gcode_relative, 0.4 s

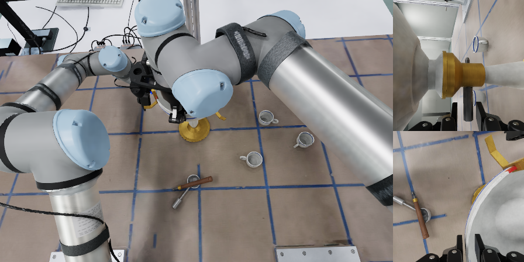R 469 24 284, 0 0 -100, 98 -18 0, 18. L 611 8 131, -43 -88 -17, 3 18 -98, 25. Camera 170 -36 814, 42 4 -91, -3 -100 -5

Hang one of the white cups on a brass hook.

T1 G91 G1 X0.2 Y-1.7 Z-0.1 A-0.4 B0.0 C-0.2 S23.9
T2 G91 G1 X-0.3 Y0.4 Z-0.5 A0.0 B0.0 C0.2 S21.9
